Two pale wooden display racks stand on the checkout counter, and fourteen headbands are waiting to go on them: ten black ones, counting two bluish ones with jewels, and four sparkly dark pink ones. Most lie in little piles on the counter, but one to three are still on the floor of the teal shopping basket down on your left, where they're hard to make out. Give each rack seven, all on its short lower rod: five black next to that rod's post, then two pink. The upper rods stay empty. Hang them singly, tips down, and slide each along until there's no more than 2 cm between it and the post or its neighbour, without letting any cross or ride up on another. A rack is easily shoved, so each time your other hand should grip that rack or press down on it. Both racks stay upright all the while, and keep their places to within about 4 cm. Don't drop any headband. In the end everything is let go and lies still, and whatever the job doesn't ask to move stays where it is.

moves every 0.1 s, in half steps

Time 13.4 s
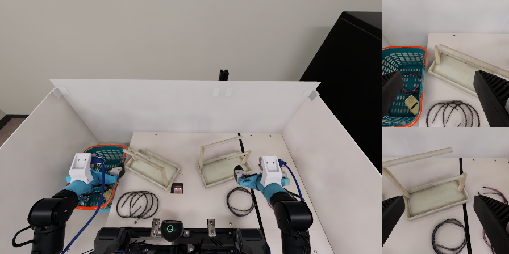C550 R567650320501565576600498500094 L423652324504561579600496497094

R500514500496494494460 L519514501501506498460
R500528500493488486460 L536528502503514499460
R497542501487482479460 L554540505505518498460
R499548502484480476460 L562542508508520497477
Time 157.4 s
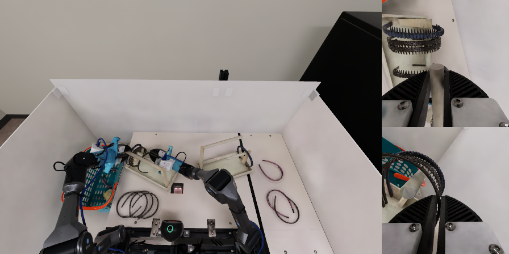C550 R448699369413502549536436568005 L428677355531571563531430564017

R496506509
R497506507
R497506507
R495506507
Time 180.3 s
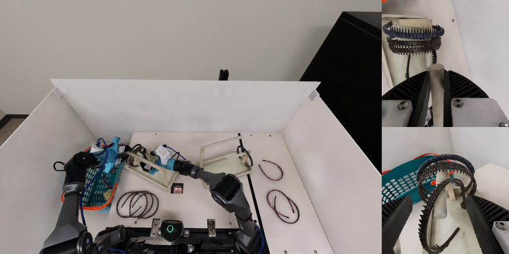C550 R444701360414535536545524586073 L428677355531571563531430564017

R499498508
R500498506
hold
hold
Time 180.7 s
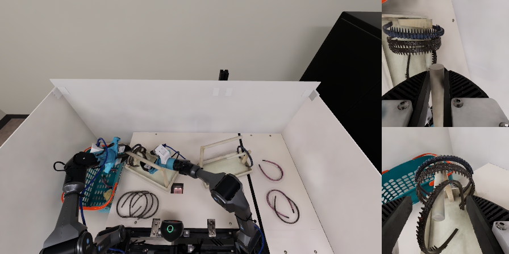C550 R444701361414536537546523586073 L428677355531571563531430564017

hold
hold
R507492499501500498505
R514484497501500498505
R524478495
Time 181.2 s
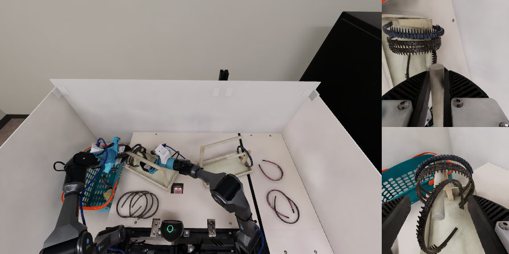C550 R444700360414537536546522586077 L428677355531571563531430564017

R529470492
R535476493
R538480492499506502500
R533486492499508502480
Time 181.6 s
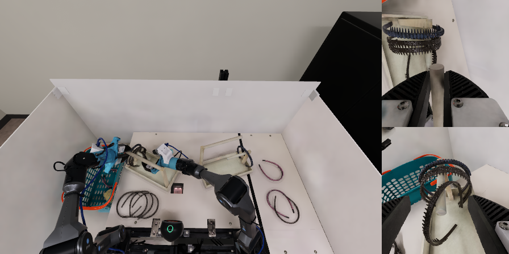C550 R448696359415536537547522586073 L428677355531571563531430564017

R529488492500508500480
R525492497500508500469
R523494501500508500479
R519498501500508500470
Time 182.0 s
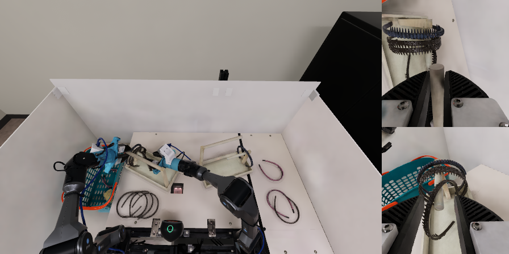C550 R452695358416536540550522584035 L428677355531571563531430564017

R517500500500506500479
R513506499500506500476
R510508497499504502485
R508516497499504502495
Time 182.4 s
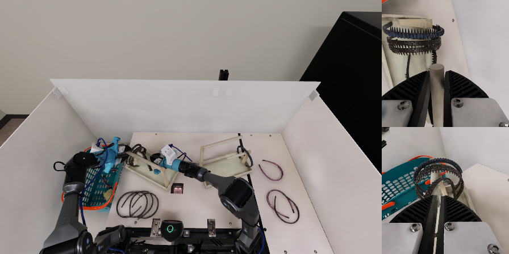C550 R453696359417537543552522582003 L428677355531571563531430564017

R506522496499504502500
R504528495
R500534494
R500534494
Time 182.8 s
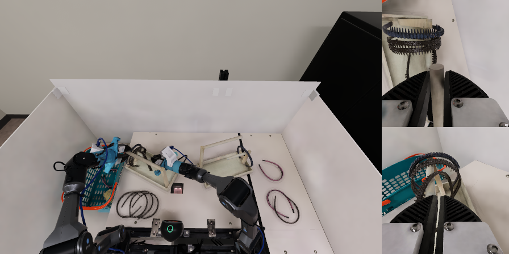C550 R454700359418537544554522581003 L428677355531571563531430564017

R500532494
R500524494
R499516491
R496508488501498503511
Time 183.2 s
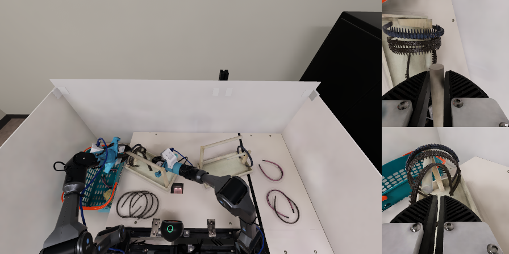C550 R454704359418537544554522581005 L428677355531571563531430564017

R495504487501498503511
R493502486501496503518
R492502488501494503513
R493502491499492502516
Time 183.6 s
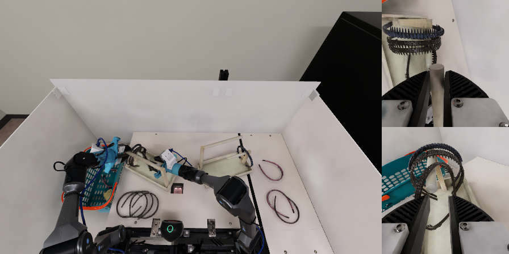C550 R453704357417537543552521582027 L428677355531571563531430564017

R494502493499492502510
R493498497501492503514
R490492503501492503510
R491490507501492503513
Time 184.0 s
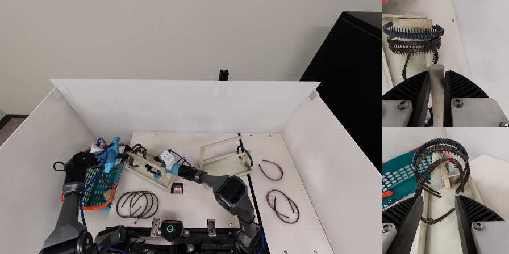C550 R451705356416538539549521585044 L428677355531571563531430564017

R493492508500494504509
R493494508500496504513
R491496507500496504509
R489492506500498504512
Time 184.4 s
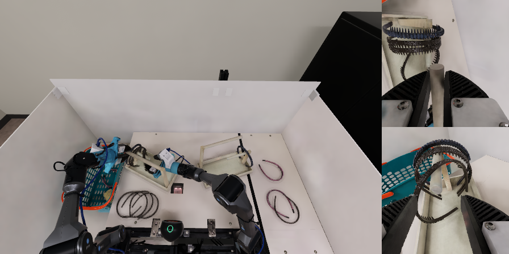C550 R449705357415537537547522586060 L428677355531571563531430564017

R489490506501498503508
R489492506501498503511
R488494508501498503507
R488498508502500501508
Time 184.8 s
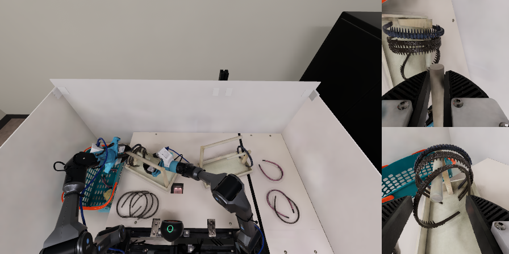C550 R447704359414536536546522586073 L428677355531571563531430564017

R488500508500500500505
R488498508500500500506
R488498508
R487500505
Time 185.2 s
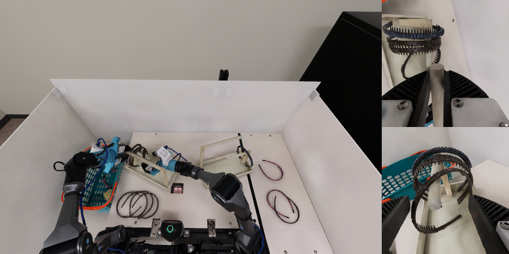C550 R445704360414536537546522586079 L428677355531571563531430564017

R488500504
R493500501
hold
hold
